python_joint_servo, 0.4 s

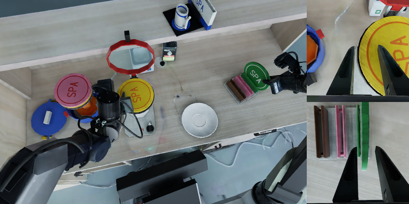R joints -46 109 -49 -8 38 -44, 334 -534 106, 59 10 -80, 17 -98 0, 22. L joints -45 118 -66 -29 27 -14, 427 28 170, 77 -26 -58, -23 -96 13, 29. Camera 140 0 792, 34 -12 -93, -32 -95 0
right.servo_j([-0.794, 1.900, -0.858, -0.147, 0.657, -0.767])
right.gripper.move(0.022)
left.servo_j([-0.781, 2.053, -1.149, -0.512, 0.466, -0.245])
left.gripper.move(0.029)

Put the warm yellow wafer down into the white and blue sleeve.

right.servo_j([-0.855, 1.805, -0.858, -0.023, 0.716, -0.840])
left.servo_j([-0.784, 2.071, -1.137, -0.542, 0.466, -0.237])
left.gripper.move(0.028)
